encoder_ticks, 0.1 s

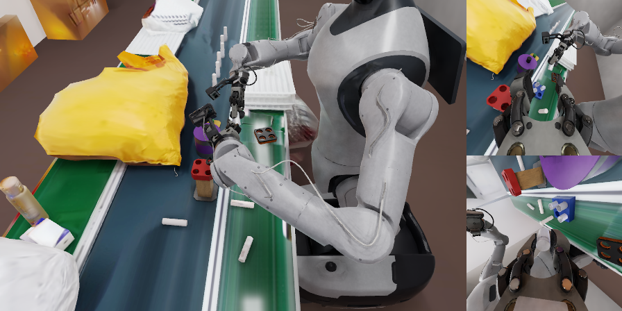R joints -78 -38 75 -108 21 30 64, 342 -157 180, 10 79 -60, -26 -56 -79, 25. L joints 52 -37 -48 -108 0 -30 -36, 387 51 312, 15 -95 -28, -85 -27 45, 41. Camera 357 755 919, 0 -69 -73, -100 1 0
1156,1619,2905,821,2291,2392,2776,25,2639,1625,1505,825,2050,1711,1637,41

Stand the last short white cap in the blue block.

1186,1515,2916,881,2380,2399,2786,0,2634,1606,1470,871,2006,1647,1613,42
